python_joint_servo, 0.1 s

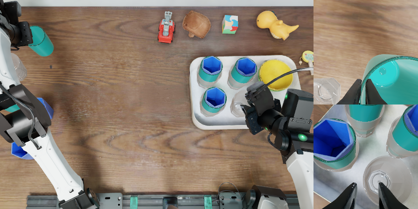R joints -8 60 36 -29 -23 -31, 283 -229 156, 62 29 -73, 49 -87 7, 24. L joints 25 136 130 -56 7 14, 525 480 154, 47 9 -88, 17 -98 -1, 6. Camera 35 51 906, 32 -1 -95, -1 -100 1
right.servo_j([-0.144, 1.041, 0.634, -0.503, -0.399, -0.549])
right.gripper.move(0.024)
left.servo_j([0.431, 2.373, 2.267, -0.976, 0.128, 0.250])
left.gripper.move(0.006)

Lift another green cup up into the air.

left.servo_j([0.434, 2.307, 2.282, -0.977, 0.137, 0.248])
left.gripper.move(0.000)
